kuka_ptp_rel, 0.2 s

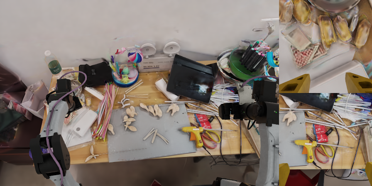R joints -12 78 98 -83 -5 -12, 280 -357 309, 46 0 -89, 1 -100 1, 94. L joints 6 109 87 -48 -6 -20, 432 368 113, 32 14 -94, 44 -90 1, 45. Camera -49 50 1061, 50 -3 -87, -6 -100 0

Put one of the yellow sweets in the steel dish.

L: PTP_REL {A1 -0.24, A2 2.98, A3 1.72, A4 0.19, A5 -0.64, A6 -1.87}
L: GRIP(44.2)
